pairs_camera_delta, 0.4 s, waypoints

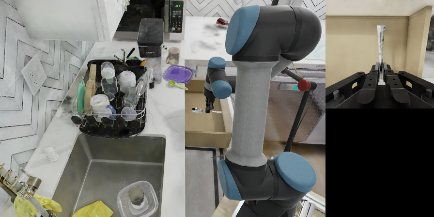R 237 5 1209, 0 71 71, -4 71 -71, 6. Camera 814, 0 -72 -70

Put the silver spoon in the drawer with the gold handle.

position x=+0 y=+94 z=+88 rotation rx=-0.4 ry=+0.0 rz=+0.0 grip=-6
